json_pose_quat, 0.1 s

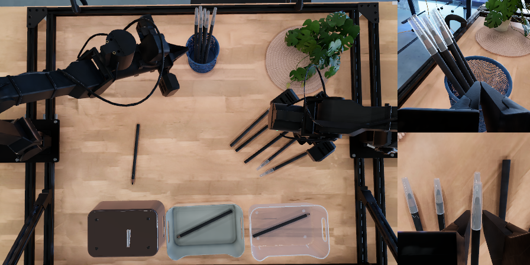R 26 -237 51, -1 0 -100, -81 -58 1, 10. L 216 48 131, 33 -85 -41, -93 -36 0, 0. Camera -19 12 859, 4 1 -100, -2 -100 -1
{"right": {"position": [0.026, -0.237, 0.051], "rotation": [0.001, 0.890, -0.457, -0.005], "gripper": 0.010}, "left": {"position": [0.216, 0.048, 0.131], "rotation": [0.308, 0.691, -0.475, 0.449], "gripper": 0.000}}

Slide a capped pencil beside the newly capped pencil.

{"right": {"position": [0.042, -0.226, 0.053], "rotation": [-0.007, 0.895, -0.445, 0.000], "gripper": 0.000}}
